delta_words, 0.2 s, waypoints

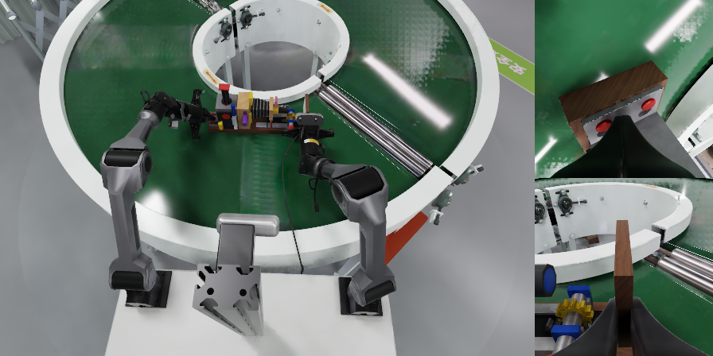R 132 832 664, 2 26 97, 100 0 -2, 10. L -189 879 702, 54 75 38, 3 -47 88, 0. Camera 921, 1 88 47, 100 -1 0

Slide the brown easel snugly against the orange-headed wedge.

R left 2 down 1 near 13 tipright 1 close 10 L right 2 down 3 near 16 tipnear 1 cw 1
